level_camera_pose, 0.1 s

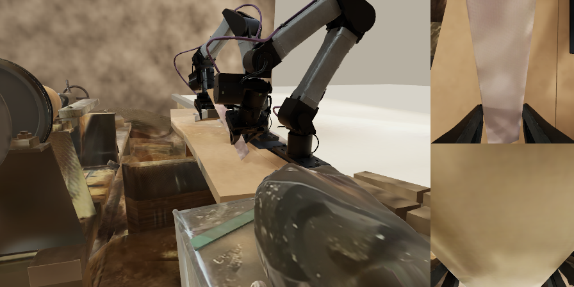R -19 174 1105, 8 91 -42, 99 -2 13, 75. L 68 190 760, -17 82 54, 95 -2 33, 37. Camera 263, 0 25 97, 100 1 0
R495543526508591458599498513075 L517548440483582554595498533037

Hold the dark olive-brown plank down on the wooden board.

R496539525508589455599498512034 L515549440480581555594501533000
